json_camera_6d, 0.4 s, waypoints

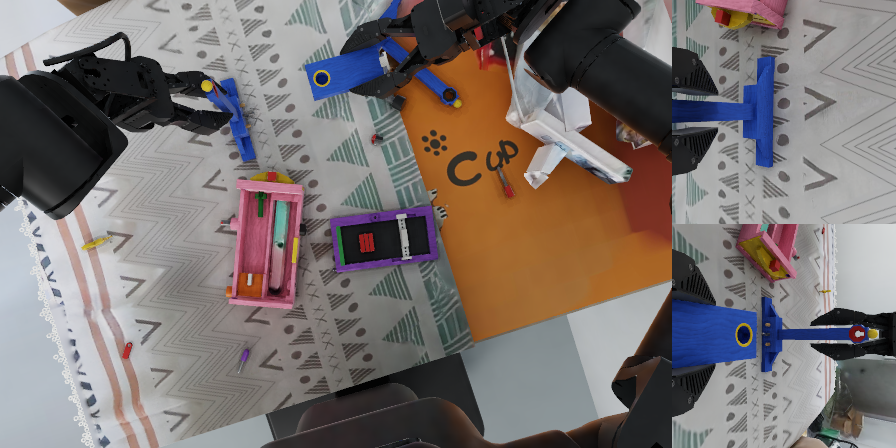R 27 -248 717, -84 23 49, -27 -96 -1, 56. L -184 -186 693, 48 -14 87, -28 -96 -1, 31. Camera 808, 1 1 -100
{"right": {"position": [0.027, -0.248, 0.717], "rotation": [-0.475, 0.138, -0.869, -0.267, -0.964, -0.007], "gripper": 0.056}, "left": {"position": [-0.184, -0.186, 0.693], "rotation": [-0.835, 0.236, 0.497, -0.275, -0.961, -0.005], "gripper": 0.031}}

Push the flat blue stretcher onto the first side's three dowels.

{"right": {"position": [0.027, -0.248, 0.717], "rotation": [-0.474, 0.138, -0.869, -0.268, -0.963, -0.007], "gripper": 0.016}, "left": {"position": [-0.183, -0.185, 0.694], "rotation": [-0.836, 0.234, 0.497, -0.268, -0.963, 0.003], "gripper": 0.000}}
